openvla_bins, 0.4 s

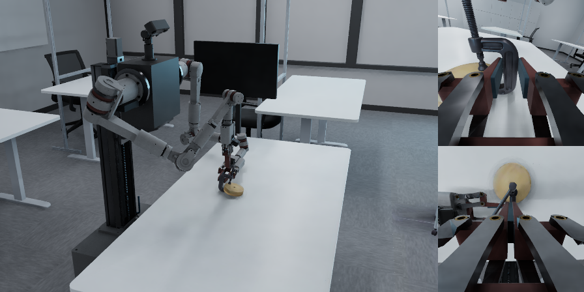R 39 81 1895, 1 94 34, -34 32 -88, 0. L 16 150 1935, -37 42 -83, -92 -29 26, 21. Camera 865, 0 -94 -34

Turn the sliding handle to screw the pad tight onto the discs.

141 126 139 128 128 128 0 128 128 128 128 128 128 0
